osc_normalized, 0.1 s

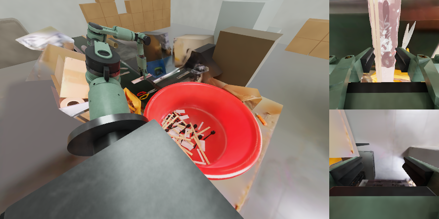R 395 -457 324, -1 0 -100, 2 -100 0, 75. L 469 903 207, -4 9 -99, 11 -99 -10, 43. Base. Head 51 49. Camera 82 48 761, 39 53 -75, 79 -61 -2

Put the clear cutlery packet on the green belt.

[0.000, 0.000, 0.000, 0.000, 0.000, 0.000, -1.00, -0.039, 0.132, -0.098, 0.000, 0.000, 0.000, 0.03, 0.000, 0.000, 0.000, 0.000, 0.000]
